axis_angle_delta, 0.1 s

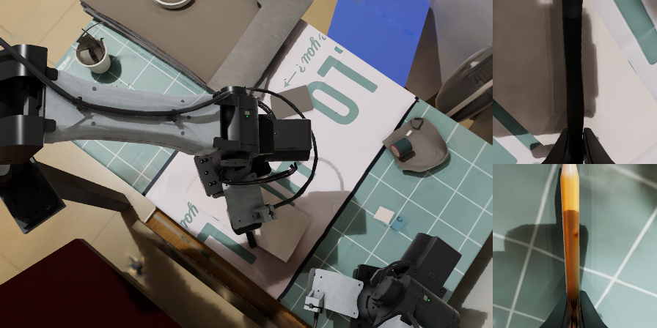R 345 -206 18, -6 -2 -100, 74 67 -6, 7. L 288 66 29, -16 -16 -97, -96 27 11, 10. Camera 253 -23 822, 9 13 -99, 81 -59 0

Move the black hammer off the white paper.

right position: 1.2 0.3 2.1; rotation: 0.30 -0.95 -0.01 3.5; gripper: 0.0
left position: 1.7 -1.5 3.1; rotation: -0.67 -0.74 0.00 6.9; gripper: 0.0
